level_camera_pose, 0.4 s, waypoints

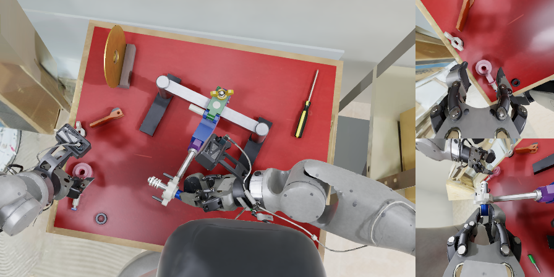R -43 1083 73, -90 44 0, 33 68 65, 18. L -285 1201 130, 29 90 34, 77 -1 -64, 58. Camera 1255, 0 99 17, 100 0 0
R489771268410544500533568565018 L429800283529590534577499436058

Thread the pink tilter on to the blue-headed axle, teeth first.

R489771268410544500533569565000 L428805283529589534576500435058
